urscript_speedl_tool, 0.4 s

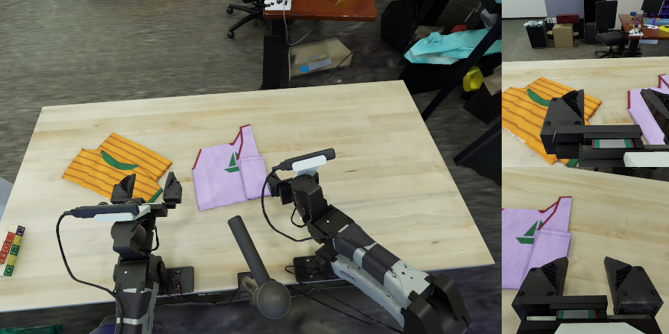R 99 753 405, -22 45 86, 96 -4 27, 61. L -294 685 352, -6 4 100, 100 2 6, 93. Camera 851, -1 87 48, 100 1 0

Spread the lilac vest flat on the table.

speedl(in_tool([0.001, -0.105, 0.055, 0.01, -0.48, -0.01]), a=5) # right
rq_move(147) # right
speedl(in_tool([0.000, 0.000, 0.000, 0.00, 0.00, 0.00]), a=5) # left
rq_move(0) # left
